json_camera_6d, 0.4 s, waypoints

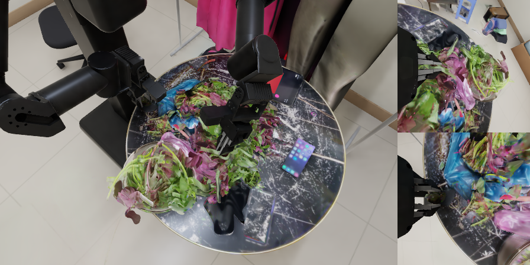R -209 -122 960, -2 45 89, -66 66 -35, 33. L 74 51 783, -31 71 63, -42 -70 58, 11. Camera 829, 1 -45 -89
{"right": {"position": [-0.209, -0.122, 0.960], "rotation": [0.749, 0.599, -0.284, -0.662, 0.665, -0.345], "gripper": 0.033}, "left": {"position": [0.074, 0.051, 0.783], "rotation": [-0.851, 0.084, -0.518, -0.421, -0.699, 0.579], "gripper": 0.011}}

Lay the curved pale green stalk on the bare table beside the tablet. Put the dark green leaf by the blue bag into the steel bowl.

{"right": {"position": [-0.202, -0.127, 0.926], "rotation": [0.750, 0.593, -0.293, -0.661, 0.669, -0.338], "gripper": 0.029}, "left": {"position": [0.075, 0.037, 0.751], "rotation": [-0.852, 0.076, -0.518, -0.418, -0.693, 0.587], "gripper": 0.008}}
